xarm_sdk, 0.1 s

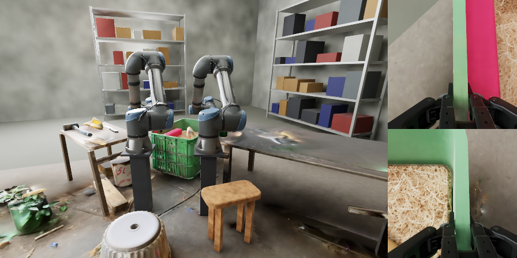R 690 -276 342, 34 -16 -93, -43 -90 0, 19. L 629 195 344, 34 -16 -93, -43 -90 -1, 18. Camera -1091 -140 861, 96 2 -28, 2 -100 0
right.set_servo_cartesian([689.9, -276.4, 341.7, 180.0, -21.9, -25.3])
right.set_gripper_position(181)
left.set_servo_cartesian([628.9, 194.9, 344.4, -179.5, -22.1, -25.7])
left.set_gripper_position(178)

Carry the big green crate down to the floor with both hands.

right.set_servo_cartesian([689.0, -276.2, 333.5, 179.7, -21.9, -25.1])
right.set_gripper_position(0)
left.set_servo_cartesian([627.0, 195.3, 334.7, -179.8, -21.9, -25.6])
left.set_gripper_position(4)
